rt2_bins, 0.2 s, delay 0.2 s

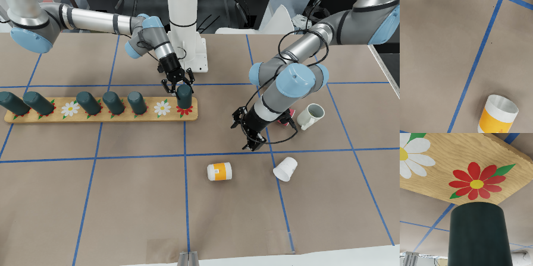R 368 0 134, 71 40 -58, -49 87 0, 68. L 599 190 184, 8 -24 -97, 94 33 0, 88. Camera 856 3 810, -41 7 -91, 6 100 5

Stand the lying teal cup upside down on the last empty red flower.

0 127 127 119 128 128 128 176 128 128 128 128 128 128 1
